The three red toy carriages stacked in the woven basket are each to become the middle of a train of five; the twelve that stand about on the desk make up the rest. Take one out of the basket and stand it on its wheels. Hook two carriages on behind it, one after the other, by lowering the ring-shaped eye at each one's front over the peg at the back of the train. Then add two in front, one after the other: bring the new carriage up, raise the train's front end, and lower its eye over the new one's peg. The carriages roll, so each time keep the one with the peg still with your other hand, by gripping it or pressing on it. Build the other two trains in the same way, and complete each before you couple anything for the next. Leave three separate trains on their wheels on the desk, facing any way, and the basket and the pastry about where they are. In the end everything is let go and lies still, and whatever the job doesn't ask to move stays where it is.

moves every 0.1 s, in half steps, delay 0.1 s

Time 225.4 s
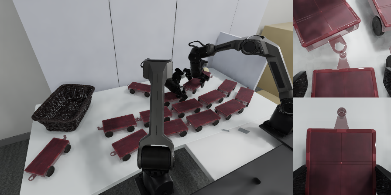C536 R577628467526592530573502432075 L551631442566571524534501406093

L495522504
L495516504
L495512504
L495510504
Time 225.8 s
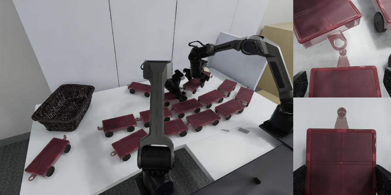C536 R577628467526592530573502432075 L551633443566571524534501406093

L496508501
L496504501
hold
hold
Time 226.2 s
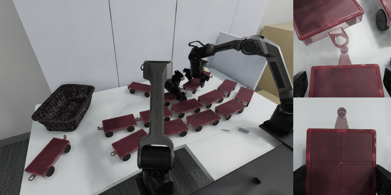C536 R577628467526592530573502432075 L551634443565572525534501406093

hold
L498498501500500500469
L498496501500500500469
L498496501500500500483
L500496500500500500488
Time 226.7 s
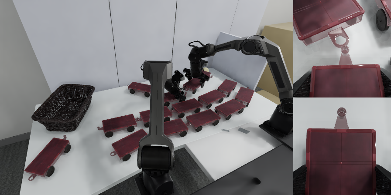C536 R577628467526592530573502432075 L551634443565572525534501406075

L500496500500500500488
L500496500500500500488
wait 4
R497502492
R495504487
R496508489
R501512491
R505512496
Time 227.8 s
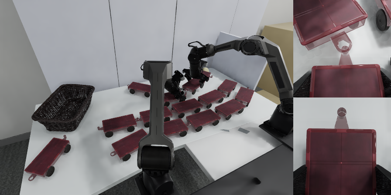C536 R576628466525592530573502432075 L551634443565572525535501406075

R504508499
R502506499
R500506500
R500508500
R500512500
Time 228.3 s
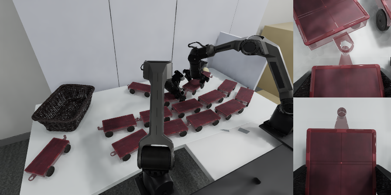C536 R576628465526592529573501431075 L551634443565572525535501406075

R502514499
R503516501
R503514501
R503514501
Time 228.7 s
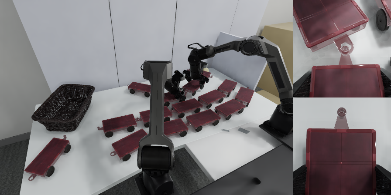C536 R576630465526592530573502431075 L551634443565572525535501406075

R503514501
R503516501
R503518501
R503520501
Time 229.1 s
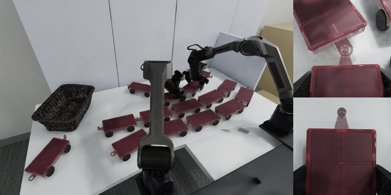C536 R576632465526592530573502432075 L551634443565572525535501406075

R503514503
R505510502
R504506500
R504504500
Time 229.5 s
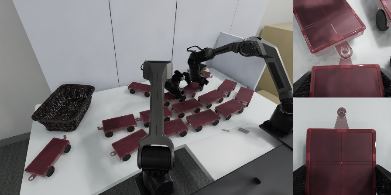C536 R576633465526592530573502432075 L551634443565572525535501406075

R503504501
R503504501
R503502501
hold
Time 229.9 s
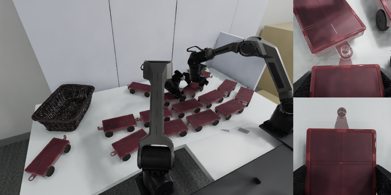C536 R576634465526592530573502432075 L551634443565572525535501406075

hold
hold
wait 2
R500500500500502500520
R500498500500502500520
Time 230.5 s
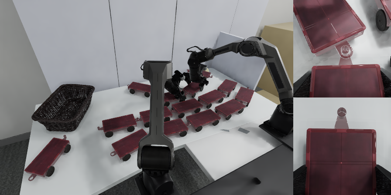C536 R576634465526592530573502432078 L551634443565572525535501406075

R501452502500496504513
R501408504500492506500
R506414517493478505500
R510442528487466500500
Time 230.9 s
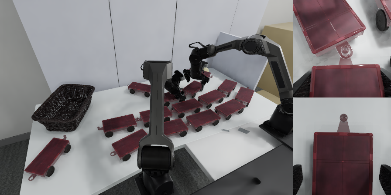C536 R576627466522592531575504434093 L551634443565572525535501406075

R512474538482458498500
R513488540480454497500
R509492541482452498500
R508496540482450498500
